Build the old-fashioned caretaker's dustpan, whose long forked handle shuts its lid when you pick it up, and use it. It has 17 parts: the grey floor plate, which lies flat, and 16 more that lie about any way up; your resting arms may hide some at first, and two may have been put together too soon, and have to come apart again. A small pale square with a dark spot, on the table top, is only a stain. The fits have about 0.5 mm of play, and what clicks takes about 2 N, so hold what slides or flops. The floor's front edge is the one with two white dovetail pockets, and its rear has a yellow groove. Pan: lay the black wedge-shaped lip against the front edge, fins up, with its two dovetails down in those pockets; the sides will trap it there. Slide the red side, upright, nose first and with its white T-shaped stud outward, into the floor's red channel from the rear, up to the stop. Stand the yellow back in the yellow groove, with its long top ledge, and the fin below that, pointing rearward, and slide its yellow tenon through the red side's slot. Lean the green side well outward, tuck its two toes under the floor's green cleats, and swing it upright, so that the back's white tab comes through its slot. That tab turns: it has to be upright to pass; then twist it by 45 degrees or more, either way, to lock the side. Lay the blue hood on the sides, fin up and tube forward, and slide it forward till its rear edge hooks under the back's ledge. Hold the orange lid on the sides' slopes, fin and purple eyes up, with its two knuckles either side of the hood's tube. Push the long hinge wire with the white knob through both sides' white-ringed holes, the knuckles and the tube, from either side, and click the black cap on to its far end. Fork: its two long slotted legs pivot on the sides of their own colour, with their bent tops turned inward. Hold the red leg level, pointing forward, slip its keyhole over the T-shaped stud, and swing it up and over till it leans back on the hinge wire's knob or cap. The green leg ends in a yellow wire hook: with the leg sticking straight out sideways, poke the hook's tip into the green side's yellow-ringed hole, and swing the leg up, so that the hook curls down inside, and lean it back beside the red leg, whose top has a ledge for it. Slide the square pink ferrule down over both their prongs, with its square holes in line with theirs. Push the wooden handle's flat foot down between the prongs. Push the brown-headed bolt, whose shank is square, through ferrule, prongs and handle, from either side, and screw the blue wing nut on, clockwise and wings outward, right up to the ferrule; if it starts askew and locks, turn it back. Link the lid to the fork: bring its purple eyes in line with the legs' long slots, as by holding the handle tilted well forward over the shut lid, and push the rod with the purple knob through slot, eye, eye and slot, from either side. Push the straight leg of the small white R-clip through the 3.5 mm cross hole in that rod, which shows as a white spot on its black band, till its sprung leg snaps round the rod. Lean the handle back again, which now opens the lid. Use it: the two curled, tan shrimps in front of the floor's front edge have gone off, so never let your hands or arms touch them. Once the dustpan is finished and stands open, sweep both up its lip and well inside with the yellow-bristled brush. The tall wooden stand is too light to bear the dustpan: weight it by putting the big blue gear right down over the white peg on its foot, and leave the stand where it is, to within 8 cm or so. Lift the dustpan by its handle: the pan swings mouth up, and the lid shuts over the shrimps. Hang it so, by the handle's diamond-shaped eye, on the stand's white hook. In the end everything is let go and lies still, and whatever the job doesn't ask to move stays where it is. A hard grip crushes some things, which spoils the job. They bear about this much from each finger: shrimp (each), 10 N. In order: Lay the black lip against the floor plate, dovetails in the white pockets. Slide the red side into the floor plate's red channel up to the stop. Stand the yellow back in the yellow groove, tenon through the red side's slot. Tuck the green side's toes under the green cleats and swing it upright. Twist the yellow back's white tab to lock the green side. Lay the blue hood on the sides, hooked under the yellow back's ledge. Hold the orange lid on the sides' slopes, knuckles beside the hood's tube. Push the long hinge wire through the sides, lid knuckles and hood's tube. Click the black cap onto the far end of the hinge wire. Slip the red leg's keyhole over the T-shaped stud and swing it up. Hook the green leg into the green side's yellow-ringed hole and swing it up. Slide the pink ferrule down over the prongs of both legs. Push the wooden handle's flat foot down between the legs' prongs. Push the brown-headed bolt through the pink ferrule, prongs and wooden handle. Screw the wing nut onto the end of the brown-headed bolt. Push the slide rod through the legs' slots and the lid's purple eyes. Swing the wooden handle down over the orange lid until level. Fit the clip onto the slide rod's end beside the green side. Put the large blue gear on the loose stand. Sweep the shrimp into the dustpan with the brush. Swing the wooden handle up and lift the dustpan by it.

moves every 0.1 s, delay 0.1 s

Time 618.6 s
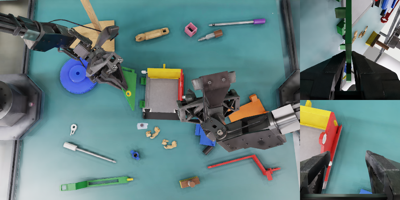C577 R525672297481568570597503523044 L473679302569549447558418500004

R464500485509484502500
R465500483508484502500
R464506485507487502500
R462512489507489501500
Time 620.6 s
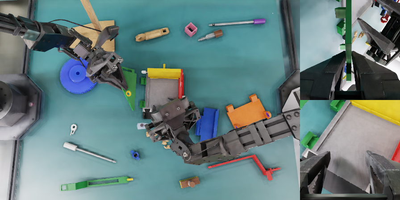C577 R502688292466558574590498544044 L473679302569549447558418500004

R496496501
R496496501
R497497501
R497497501
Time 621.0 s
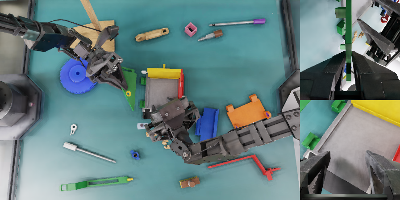C577 R501688292465557574590498544044 L473679302569549447558418500004

R499498501
hold
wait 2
R499504500
R499507501
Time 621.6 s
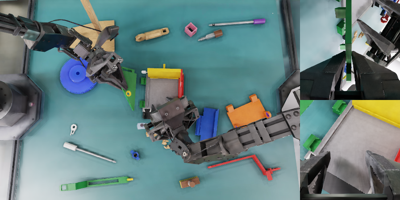C577 R501688293464557574589498545044 L473679302569549447558418500004

R499509502
R500509502
R500509502
R501511501
